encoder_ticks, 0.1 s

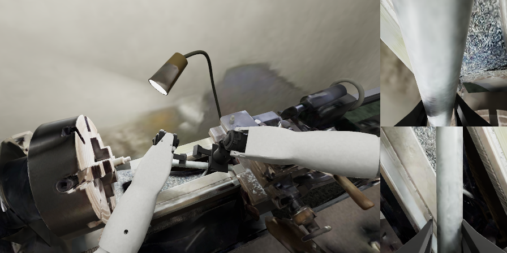R joints -75 -37 106 95 -45 -41 23, 563 -19 115, 14 33 -93, 99 -11 10, 28. L joints 15 11 -19 -94 -97 12 98, 589 200 106, 22 29 -93, -98 10 -19, 28. Torso joints -39. Base. Camera 158 62 778, 69 0 -73, 0 -100 0
1190,1622,3250,3125,1539,1580,2310,28,2223,2176,1830,982,948,2182,3158,28,-39,0,0,2048

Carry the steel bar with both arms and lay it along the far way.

1193,1654,3231,3069,1613,1624,2395,0,2231,2171,1848,991,916,2214,3173,0,-39,0,0,2048
